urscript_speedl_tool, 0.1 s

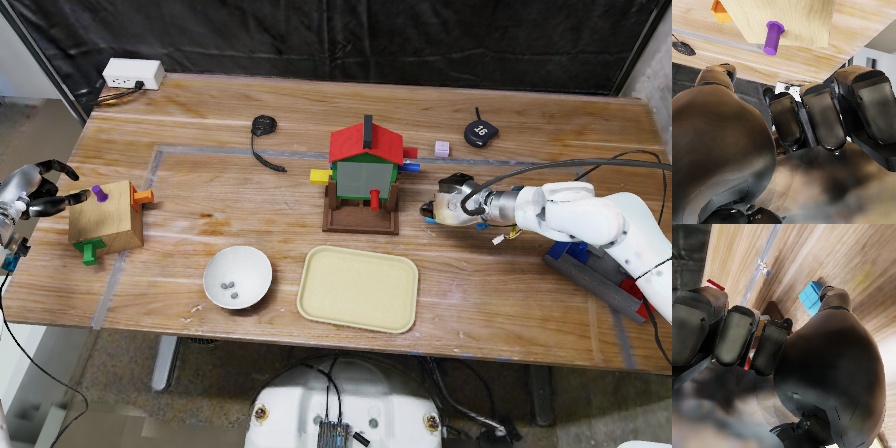R 237 818 539, 10 83 54, 96 6 -27, 47, tips 0 -129 246, 1 -186 246, 13 -139 144, 30 -147 140, 45 -146 122. L -496 733 526, 47 73 50, -70 -4 71, 35, tips -41 137 239, -41 180 239, -17 145 149, 0 151 138, 18 158 128. Camera 900, 0 86 52, 100 0 0

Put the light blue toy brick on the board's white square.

speedl(in_tool([0.003, -0.037, 0.008, 0.07, 0.02, -0.21]), a=5) # right
rq_move(120) # right
set_thumb([0.000, 0.000, 0.000]) # right
set_index([0.000, 0.000, 0.000]) # right
set_middle([0.000, 0.000, 0.000]) # right
set_ring([0.000, 0.000, 0.000]) # right
set_little([0.000, 0.000, 0.000]) # right
speedl(in_tool([0.000, 0.000, 0.000, 0.00, 0.00, 0.00]), a=5) # left
rq_move(158) # left
set_thumb([0.000, 0.000, 0.000]) # left
set_index([0.000, 0.000, 0.000]) # left
set_middle([0.000, 0.000, 0.000]) # left
set_ring([0.000, 0.000, 0.000]) # left
set_little([0.000, 0.000, 0.000]) # left
